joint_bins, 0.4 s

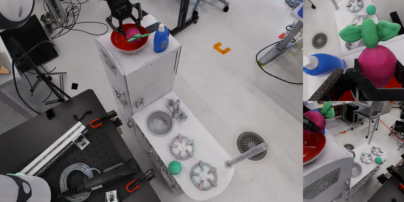R joints 39 45 5 -78 -34 96 -22, 556 331 488, 8 -61 -79, -96 16 -22, 52. Camera 308 -209 1034, 25 41 -88, 85 -52 0

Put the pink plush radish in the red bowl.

134 155 128 155 127 120 132 35
